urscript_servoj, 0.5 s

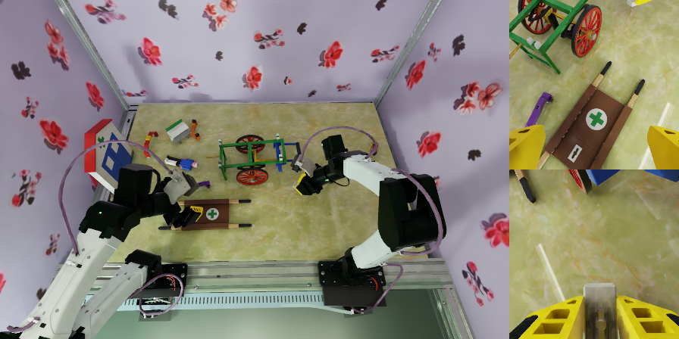R joints 10 93 51 -35 -34 -47, 286 -166 63, 10 58 -81, 88 -44 -20, 23. L joints -17 42 41 -49 28 30, 183 172 189, 42 -61 -68, -83 -56 -1, 78. Camera -106 -5 847, 50 -1 -86, -1 -100 0
servoj([0.1817, 1.6150, 0.8874, -0.6074, -0.5969, -0.8190]) # right
rq_move(192) # right
servoj([-0.3020, 0.7349, 0.7202, -0.8529, 0.4869, 0.5321]) # left
rq_move(44) # left

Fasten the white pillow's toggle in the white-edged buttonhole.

servoj([0.3119, 1.4942, 0.8806, -0.4896, -1.1412, -0.0281]) # right
rq_move(255) # right
servoj([-0.8905, 0.6512, 0.4683, -0.0518, 0.1210, 0.1892]) # left
rq_move(43) # left
